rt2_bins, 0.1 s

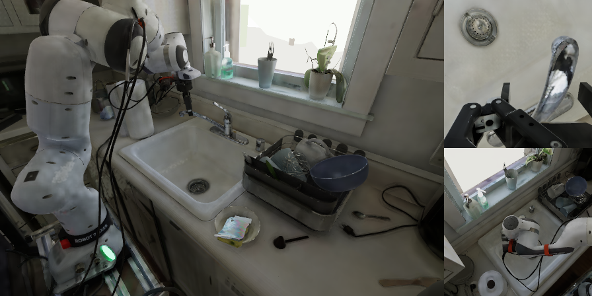R 567 239 159, 9 -8 -99, 54 84 -2, 78. Camera 2 -584 589, 57 61 -55, 72 -69 -1

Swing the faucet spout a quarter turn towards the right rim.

0 129 129 126 128 128 128 32
